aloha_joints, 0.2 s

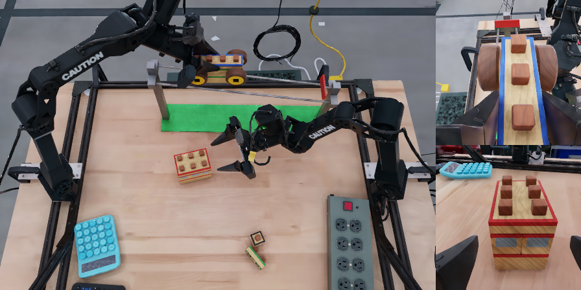R joints -22 116 46 46 -33 -12, 87 15 76, -22 92 -32, 97 23 -1, 76. L joints 39 105 107 -43 33 27, 238 19 311, -2 -84 -55, -100 4 -3, 31. Camera -304 2 1023, 41 1 -91, 0 -100 -1
[0.683, 1.830, 1.862, -0.745, 0.568, 0.474, 0.39, -0.387, 2.018, 0.811, 0.810, -0.578, -0.213, 0.96]

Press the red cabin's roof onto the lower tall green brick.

[0.699, 1.852, 1.897, -0.767, 0.584, 0.470, 0.00, -0.387, 2.018, 0.811, 0.810, -0.578, -0.213, 0.97]
